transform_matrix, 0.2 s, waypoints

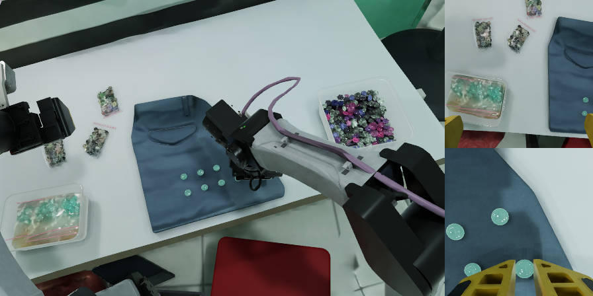R 295 21 49, 26 -3 -97, 5 -100 4, 13. L 239 372 304, 43 19 -88, 38 -92 -1, 94. Camera 3 -3 725, 45 14 -88, 6 -99 -12
right matrix: 0.965 0.048 0.258 0.295 0.057 -0.998 -0.030 0.021 0.256 0.043 -0.966 0.049; gripper: 0.013
left matrix: 0.818 0.381 0.431 0.239 0.333 -0.924 0.186 0.372 0.469 -0.008 -0.883 0.304; gripper: 0.094

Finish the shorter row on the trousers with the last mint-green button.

right matrix: 0.962 0.073 0.262 0.294 0.073 -0.997 0.009 0.028 0.262 0.010 -0.965 0.049; gripper: 0.009
left matrix: 0.814 0.392 0.428 0.239 0.343 -0.920 0.191 0.372 0.468 -0.009 -0.884 0.304
